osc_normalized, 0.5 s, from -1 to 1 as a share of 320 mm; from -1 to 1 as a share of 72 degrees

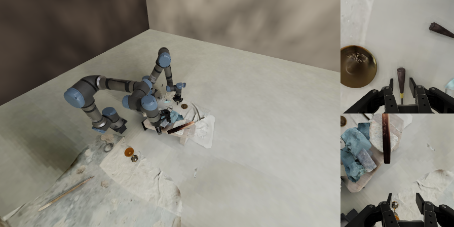R 588 -283 510, 6 7 -100, 77 -64 0, 53. L 388 418 21, 0 0 -100, -94 -34 0, 38. Camera 865 -590 1245, -31 52 -80, 86 51 0

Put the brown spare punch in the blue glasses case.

[0.000, 0.000, 0.000, 0.000, 0.000, 0.000, -0.21, 0.000, 0.000, -0.012, 0.000, 0.000, 0.000, 0.16]
